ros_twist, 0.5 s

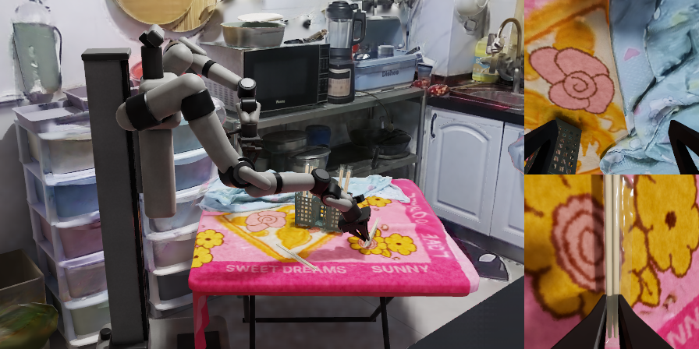R 616 -109 37, 50 2 -86, 78 -45 44, 9. L 291 227 200, -1 1 -100, -1 100 1, 89. Camera 37 -1744 871, 14 93 -34, 99 -15 0

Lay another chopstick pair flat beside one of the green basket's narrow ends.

right_twist: {linear: {x: -0.002, y: 0.000, z: -0.024}, angular: {x: 0.00, y: 0.00, z: 0.00}}
right_gripper: {position: 0.000}
left_twist: {linear: {x: 0.000, y: 0.000, z: 0.000}, angular: {x: 0.00, y: 0.00, z: 0.00}}
left_gripper: {position: 0.089}
